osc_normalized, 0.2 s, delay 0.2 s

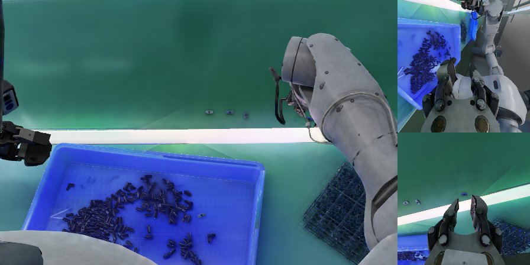R 558 -309 40, 27 -7 -96, -27 -96 0, 27. L 382 184 209, 5 -95 -31, 2 -31 95, 28. Camera -3 -199 858, 53 14 -84, 7 -99 -12

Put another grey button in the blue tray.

[-0.001, -0.002, -0.056, -0.001, 0.001, 0.002, 0.53, 0.000, 0.000, 0.000, 0.000, 0.000, 0.000, 0.53]
